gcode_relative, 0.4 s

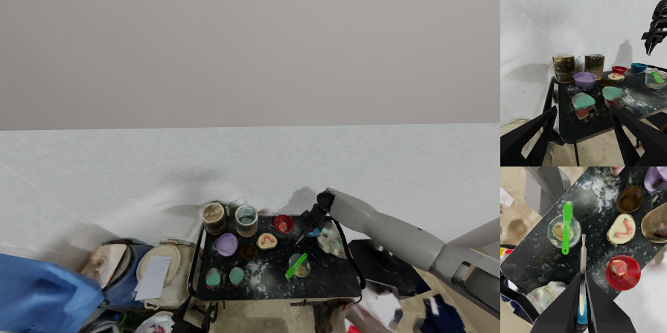R 500 -205 159, -28 29 -91, 73 69 0, 8. L 258 248 107, 96 -28 -5, -28 -96 0, 84. Base. Camera 157 59 897, 74 0 -67, 0 -100 0

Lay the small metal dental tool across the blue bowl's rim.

T1 G91 G1 X25.0 Y-38.5 Z-1.3 A-0.1 B0.2 C-0.9 S0.0
T2 G91 G1 X0.0 Y0.0 Z0.0 A0.0 B0.0 C0.0 S85.2
